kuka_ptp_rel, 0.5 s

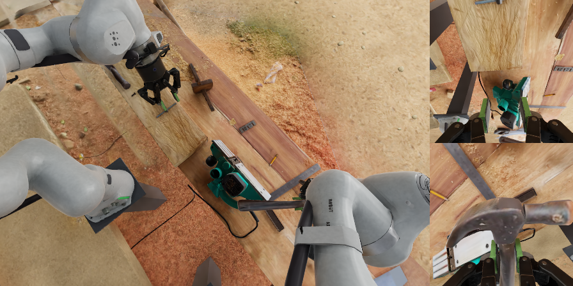R joints -4 4 14 -126 10 117 43, 470 -179 204, -22 13 -97, -60 -80 3, 25. L joints 16 -25 3 -149 -22 114 -59, 360 340 264, -2 -37 -93, 100 -3 -1, 46. Camera 262 -10 878, 19 22 -96, 76 -64 0

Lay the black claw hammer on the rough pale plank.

R: PTP_REL {A1 4.92, A2 -11.01, A3 6.55, A4 -10.61, A5 10.08, A6 10.75, A7 38.28}
R: GRIP(0.0)
L: PTP_REL {A1 -8.52, A2 -0.01, A3 -12.21, A4 3.46, A5 -8.01, A6 3.25, A7 -15.47}
L: GRIP(46.3)
